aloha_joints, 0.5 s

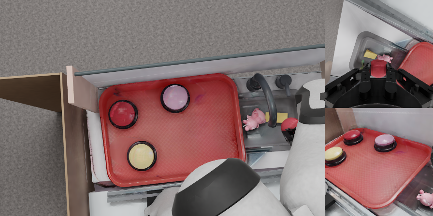R joints -1 7 -58 -150 29 142 26, 223 -326 152, 11 22 -97, -44 89 15, 32. Camera 208 23 1112, 9 1 -100, -4 -100 -1
[-0.009, 0.114, -1.008, -2.614, 0.510, 2.475, 0.455, 0.38]

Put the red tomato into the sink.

[-0.234, 0.431, -0.682, -2.555, 1.022, 2.631, 0.223, 0.00]
